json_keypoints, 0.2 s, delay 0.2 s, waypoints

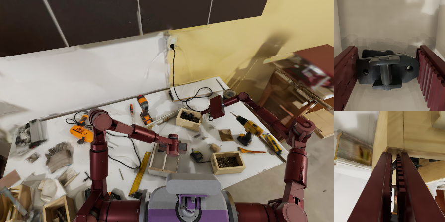R 662 -174 104, 7 74 -67, -100 10 1, 3. L 388 42 27, 21 -2 -98, -16 -99 -1, 40. Camera -104 72 1037, 64 1 -77, 2 -100 0
{"right": {"points": [654.0, -263.0, 184.3, 673.3, -175.1, 104.1, 650.9, -172.9, 104.2]}, "left": {"points": [363.3, 44.7, 144.1, 383.2, 12.0, 26.4, 392.8, 71.6, 27.0]}}

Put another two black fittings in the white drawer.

{"right": {"points": [654.0, -263.0, 184.3, 673.3, -175.1, 104.1, 650.8, -173.0, 104.2]}, "left": {"points": [363.3, 44.3, 189.6, 383.3, 7.9, 72.1, 393.9, 73.8, 72.5]}}
